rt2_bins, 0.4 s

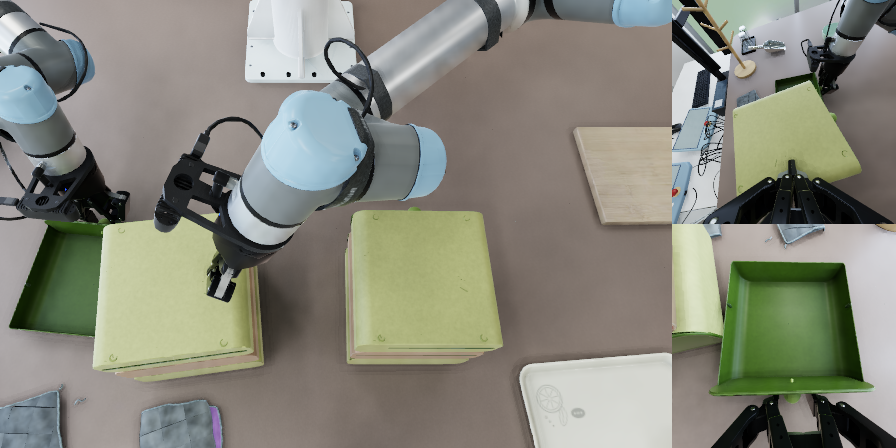R 487 -381 24, 21 -3 -98, -14 -99 0, 44. L 663 -117 242, 5 -45 -89, -96 22 -16, 0. Camera 850 8 806, -41 6 -91, 5 100 4

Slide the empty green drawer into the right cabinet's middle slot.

0 128 128 128 128 128 128 254 128 128 128 128 128 128 254
